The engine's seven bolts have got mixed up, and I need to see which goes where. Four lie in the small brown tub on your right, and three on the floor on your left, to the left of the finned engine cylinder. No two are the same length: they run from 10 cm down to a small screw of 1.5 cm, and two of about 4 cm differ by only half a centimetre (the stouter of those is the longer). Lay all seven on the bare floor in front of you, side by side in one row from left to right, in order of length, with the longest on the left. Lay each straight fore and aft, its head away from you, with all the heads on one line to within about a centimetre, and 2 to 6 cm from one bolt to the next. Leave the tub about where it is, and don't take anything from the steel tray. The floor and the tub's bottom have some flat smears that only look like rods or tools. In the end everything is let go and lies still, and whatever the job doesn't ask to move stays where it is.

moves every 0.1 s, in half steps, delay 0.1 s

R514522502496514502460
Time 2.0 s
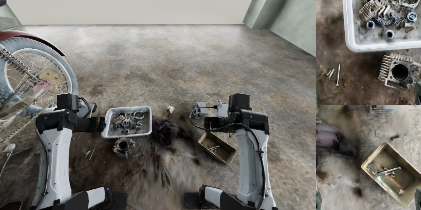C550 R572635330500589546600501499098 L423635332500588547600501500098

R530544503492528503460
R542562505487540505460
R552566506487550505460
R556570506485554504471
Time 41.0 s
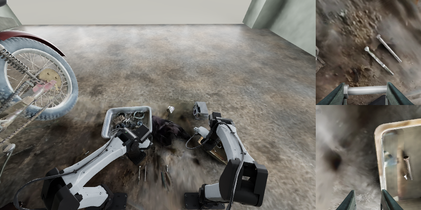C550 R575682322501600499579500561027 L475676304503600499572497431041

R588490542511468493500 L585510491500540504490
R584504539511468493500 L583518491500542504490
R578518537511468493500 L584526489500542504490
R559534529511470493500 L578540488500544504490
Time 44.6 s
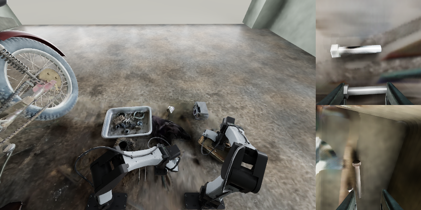C550 R595697331505599510555489583027 L504706298498600498499498400041

R499532490487498505500 L500500500500500500519
R495542487485498506500
R495542489485498506500
R493540489485498506500
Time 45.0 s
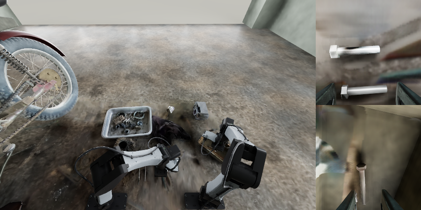C550 R595702329503600505555495583027 L504706298499600498499498400061

R495530491489498505500 L504484504502500496500
R497520494492498503500 L507470507505500490500
R498510498 L515446510510500483500
R500508500 L519420512515498475500
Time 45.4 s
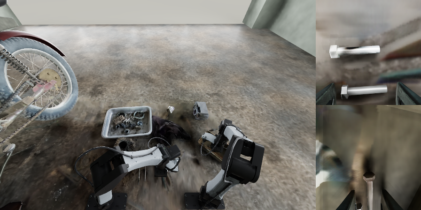C550 R594706328500600500556500583027 L504706298499600499499499400061

R500508500 L523398513518498468500
R500508500 L521392510518500466500
R500508500 L513424507505452472500
R500508500 L506454503492406477500
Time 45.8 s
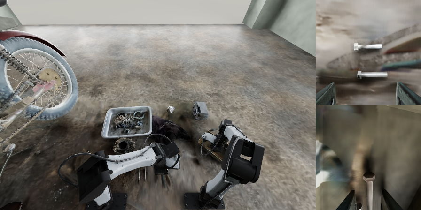C550 R594706328500600500556500583027 L507694300513599507501507400061

R500508500 L502478502480370480500
R500508500 L502482500474350479500
R500508500 L504480502472340479500
R500508500 L504480502472336477500
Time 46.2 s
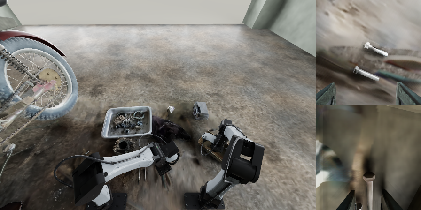C550 R594706328500600500556500583027 L508692300515599508554498416061

R500508500498498502472 L483458504480362482463
R500508500498498502472 L465436508487390487463
R498506496498498502492 L448422512495414489482
R498502498498498502495 L445416526501426488500
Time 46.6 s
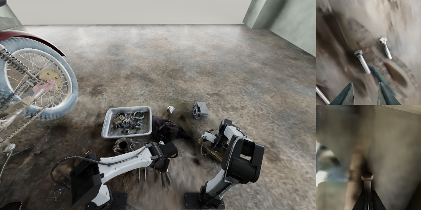C550 R594705328500600500555500583005 L503689298512599506593491465025

R498502498498498502495 L438424533505430489500
R498502498498498502495 L436432533505434489500
L430444533505436490500
L422456530505438492500
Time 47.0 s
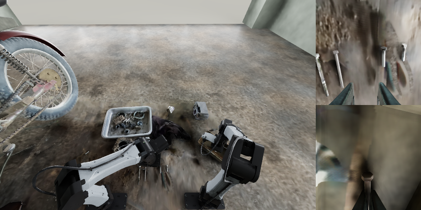C550 R594706328500600500555500583006 L493681301510599509599490498025

L415472527503440494500
L409482522500440496500
R502488502502500498495 L409486522500442498500
R503472506509500495495 L411488521500442498500
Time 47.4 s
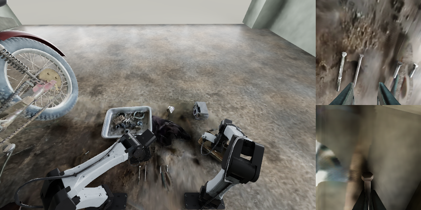C550 R594706328500600500555500584006 L479678306509599512595488528025

R507450513517500492495 L411490519500444498500
R508426519526500487495 L409490518500444498500
R510430519526500487495 L409488518502444496500
R506446515519500490495 L412488517502444496500
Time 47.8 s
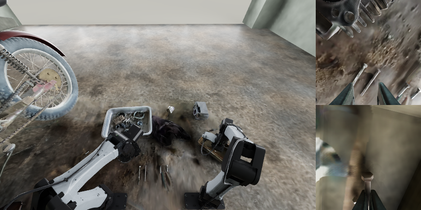C550 R595702329502600504554496584006 L465678310505599512583489555025

R503470508511500495495 L412490515500446496500
R503476506509500495495 L412492513500446496500
R503476506509500495495 L414492511500448496500
R503476506509502495495 L417490509500448496500
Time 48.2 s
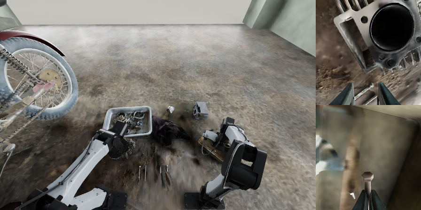C550 R595699330503600507554492584006 L450677313502599513563489577025

R503478506508502497495 L418490511501448494500
R502484504506500497495 L420490511501448494500
R502492504 L422490514501448492500
L424490518501448492500
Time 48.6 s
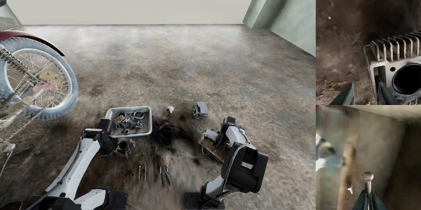C550 R595697331505599510554489583006 L436678315498599512538490592025

L423484524503448492500
L422480530507448495500
L420478530509448495500
L418480531509448495500
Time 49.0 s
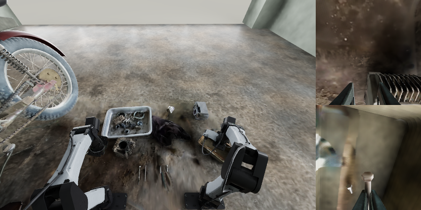C550 R595697331505599510554489583006 L422679317497600508511493599025

L418480531509448495500
L418480531508446497500
L416484531510446497500
L414486533510444497500
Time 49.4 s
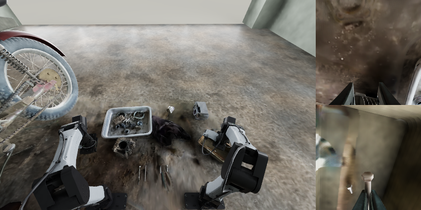C550 R595697331505599510554489583006 L408679320497600507484493598025

L418498529508444497500
L421508528508444497500
L431526525508442497500
L441536522510442497500
